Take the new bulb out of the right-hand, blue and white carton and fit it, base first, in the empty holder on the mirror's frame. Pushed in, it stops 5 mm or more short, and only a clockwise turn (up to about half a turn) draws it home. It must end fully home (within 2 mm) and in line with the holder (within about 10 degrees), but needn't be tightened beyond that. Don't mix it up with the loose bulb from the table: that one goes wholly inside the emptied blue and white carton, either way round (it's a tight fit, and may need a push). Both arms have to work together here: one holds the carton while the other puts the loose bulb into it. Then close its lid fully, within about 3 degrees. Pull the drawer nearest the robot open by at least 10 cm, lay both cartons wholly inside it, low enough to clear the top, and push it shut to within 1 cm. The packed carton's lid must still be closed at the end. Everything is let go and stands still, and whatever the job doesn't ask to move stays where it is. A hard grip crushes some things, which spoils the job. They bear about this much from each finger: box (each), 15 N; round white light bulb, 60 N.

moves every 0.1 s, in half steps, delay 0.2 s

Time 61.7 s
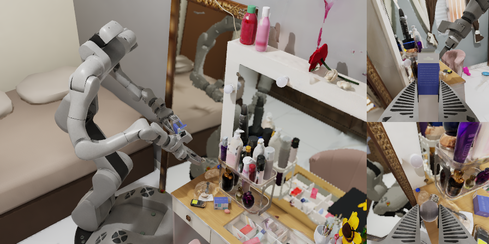C534 R513827641563573525531506405043e386770595 L490822695555520419417520448051e392744775

R478472486500480519500e565470439 L519544451501502496500
R483474483500482517500e565466437 L516540454
R489478474499484515500 L518538455499502496500
R479482484501484521500 L518542449498502494500
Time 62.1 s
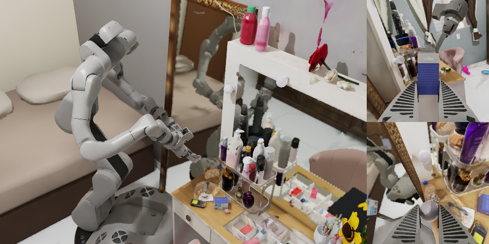C534 R508821639550580534543511410043e396766585 L492832686554520418416522450051e397753769

R483484487501486521500 L519538453
R492482477500488519500 L519530447498502494500
R489484476502490523500 L519530440
R494484477501490521500 L519526445501502496500
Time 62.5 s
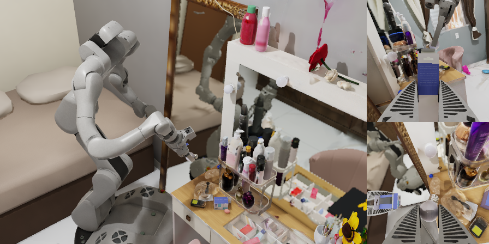C534 R503818637534585540550520416043e409757575 L494840677553518417416524451051e405761761

R500482475498490518500 L519518440500504494500
R494484483499488522500 L520512431498504494500
R498484482498490520500 L520508438
R503480480495490517500 L520500436499502496500
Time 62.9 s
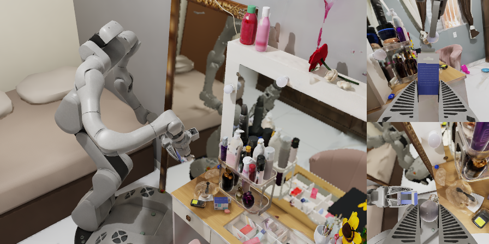C534 R499817635515589544552530420043e421746567 L496846665552517416416526453051e413766754

R495482487494486519500 L517494435501504496500
R500480487495488517500e567428498 L517494439501504496500
R515482488496494506500 L513494464
R516486490494494502500 L510494469
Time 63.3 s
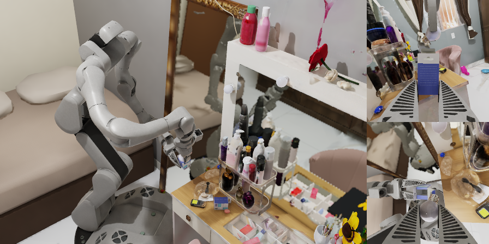C534 R495816633497590543554538424043e433734565 L499846653550516415415528455051e417769749

R498496494494492506500 L508498470501500497500
R494496496494492508500e535456504 L508496468e519504493
R500494494496494506500e532454501 L510496473499502498500e521502495
R513486495497496503500 L515496488
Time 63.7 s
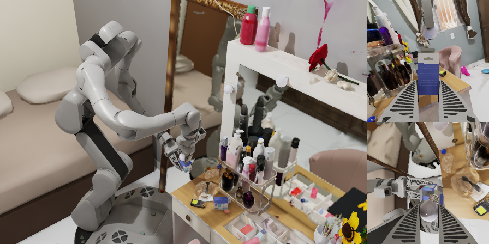C534 R494815632490591540555538426043e439727565 L500846646549515414415529456051e418770746

R508490499497496503500 L511496488
R501498497497496503500 L504498486
R496502495497496503500e515466499 L504498486499502498500
R495502493497496503500e516460497 L505496485
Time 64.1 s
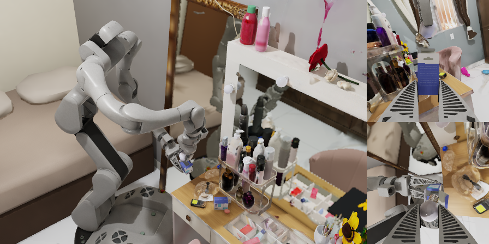C534 R495813632486591538556539427043e444721566 L502845643549515414415530456051e420770745

R513490495497496499500 L504496486
R508492499 L502498489
L502498493
R499504496e506484498 L503500497
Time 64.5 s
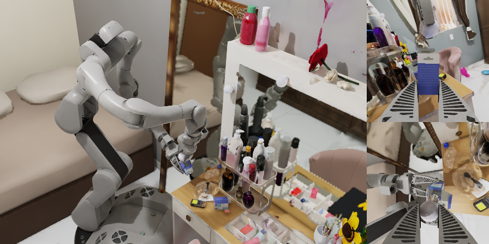C534 R494813631483591537557540428043e446716566 L502845640549514414415530457051e421771744

R499504496e506484498
R508498497
hold
hold
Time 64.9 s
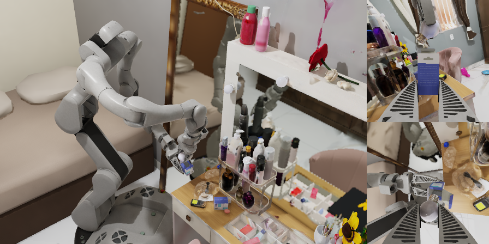C534 R494813631483592536557539428043e447715566 L502845640549514414415530457051e422771744

hold
R480500503495508515500 L482494498500512500500
R458500508489514529500 L463488498501524502500
R448500508489516534500 L463484503501528502500
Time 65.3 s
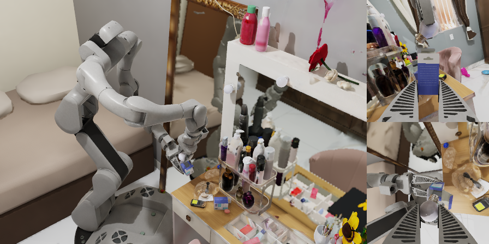C534 R494813631482592536556539427043e448714567 L501845639547514413414530458051e422771744

R447500512491516535500e542464542 L461484503501528502500
R475498500492510520500e531460527 L478490504500516500500
R496490506494508513500 L484488503500514500500
R481494507496510518500 L477488500501518502500
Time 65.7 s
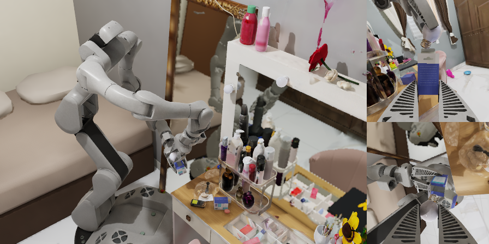C534 R483814633465588533537545419043e454712574 L493843639531516406408529475051e425770748

R470498504497510522500 L482488502501518502500
R486496503498504511500 L492492503500510500500
R491496503497504510500 L494494502500508500500
R484496503498506513500e514486523 L490494501499508503500
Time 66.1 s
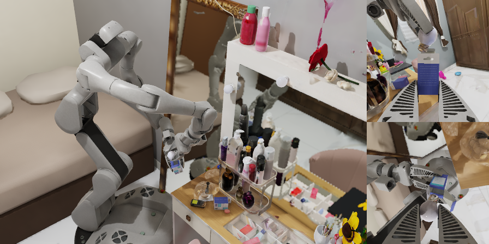C534 R480813634458584533527547416043e459709580 L488842638520516403405528485051e428769750

R486496503500506511500 L492492503498508501500
R493496505501504508500 L492494501500508500500
R488498502499504509500 L492494501500506500500
R485502501497504510500 L492492501499506503500
